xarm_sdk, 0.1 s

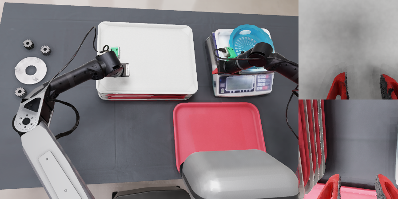R 530 -230 161, 12 22 -97, -3 -97 -23, 24. L 543 209 152, 28 -10 -95, -3 -99 9, 24. Camera 183 206 1010, 27 -14 -95, -7 -99 13
right.set_servo_cartesian([530.3, -229.9, 160.6, -166.8, -6.3, -3.3])
right.set_gripper_position(208)
left.set_servo_cartesian([543.2, 208.7, 152.0, 174.3, -16.6, -0.2])
left.set_gripper_position(208)

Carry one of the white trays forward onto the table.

right.set_servo_cartesian([542.6, -219.4, 161.8, -166.8, -6.1, -3.4])
right.set_gripper_position(218)
left.set_servo_cartesian([555.3, 217.8, 154.1, 175.2, -16.6, -0.4])
left.set_gripper_position(218)
